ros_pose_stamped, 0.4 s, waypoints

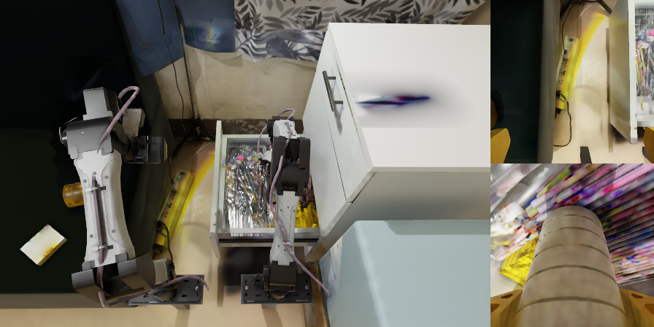R 394 -223 237, -26 -22 -94, 78 -63 -7, 62. L 276 208 565, 49 0 -87, 1 -100 1, 94. Camera -149 -45 1164, 55 -3 -84, -1 -100 2
right_pose: {position: {x: 0.3938, y: -0.2235, z: 0.2370}, orientation: {x: 0.887, y: 0.430, z: -0.166, w: 0.043}}
right_gripper: {position: 0.0616}
left_pose: {position: {x: 0.2761, y: 0.2079, z: 0.5650}, orientation: {x: 0.968, y: 0.008, z: 0.250, w: 0.002}}
left_gripper: {position: 0.0940}

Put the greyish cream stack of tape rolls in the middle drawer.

right_pose: {position: {x: 0.4032, y: -0.2214, z: 0.3970}, orientation: {x: 0.847, y: 0.512, z: -0.066, w: 0.125}}
right_gripper: {position: 0.0576}
left_pose: {position: {x: 0.2760, y: 0.2048, z: 0.5645}, orientation: {x: 0.968, y: 0.003, z: 0.252, w: 0.005}}
